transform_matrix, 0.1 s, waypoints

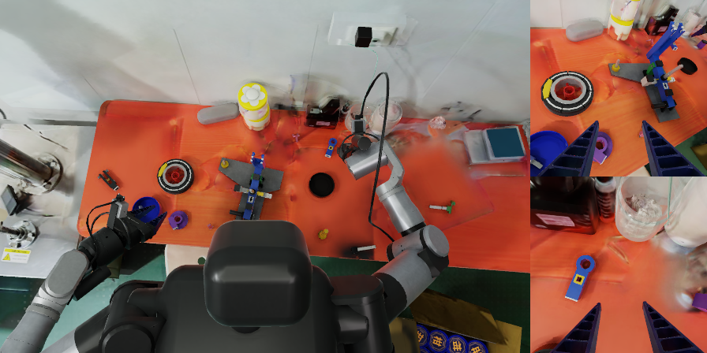R 512 -347 90, 53 -6 -85, -1 -100 7, 47. L 276 278 207, 66 -56 -50, -48 -83 29, 49. Camera 41 -34 1244, 31 0 -95, -1 -100 0
right matrix: 0.850 -0.009 0.526 0.512 0.029 -0.998 -0.063 -0.347 0.525 0.068 -0.848 0.090; gripper: 0.047
left matrix: 0.574 -0.480 0.663 0.276 -0.044 -0.827 -0.560 0.278 0.818 0.292 -0.496 0.207; gripper: 0.049

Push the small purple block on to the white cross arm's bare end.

right matrix: 0.763 -0.478 0.435 0.483 -0.415 -0.878 -0.238 -0.479 0.495 0.001 -0.869 0.074
left matrix: 0.568 -0.477 0.670 0.276 -0.036 -0.828 -0.559 0.278 0.822 0.294 -0.488 0.207; gripper: 0.050
